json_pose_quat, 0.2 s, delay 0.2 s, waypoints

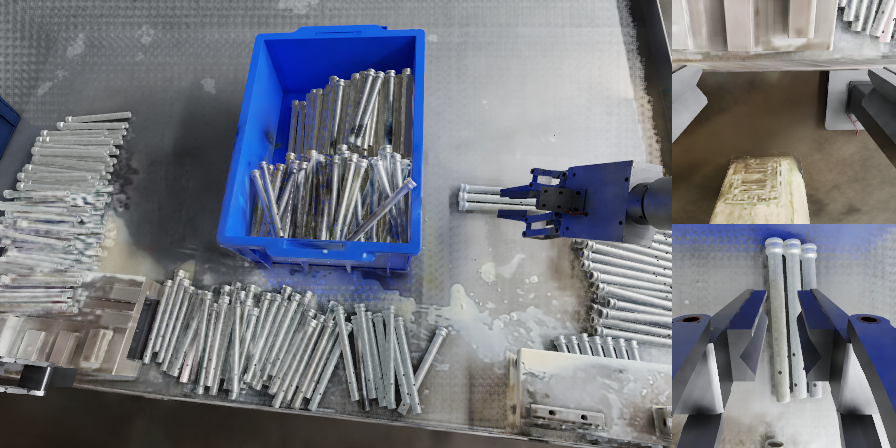R 617 -99 57, 35 42 -84, 93 -6 36, 18. L 318 467 147, 2 -1 -100, -1 -100 1, 82. Camera 338 45 650, 36 16 -92, 12 -98 -12
{"right": {"position": [0.617, -0.099, 0.057], "rotation": [0.022, -0.670, -0.685, -0.284], "gripper": 0.018}, "left": {"position": [0.318, 0.467, 0.147], "rotation": [0.007, 1.000, -0.007, 0.011], "gripper": 0.082}}

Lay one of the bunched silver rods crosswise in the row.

{"right": {"position": [0.484, -0.062, 0.082], "rotation": [0.060, -0.882, -0.390, -0.257], "gripper": 0.044}, "left": {"position": [0.320, 0.468, 0.148], "rotation": [0.007, 1.000, -0.006, 0.011]}}
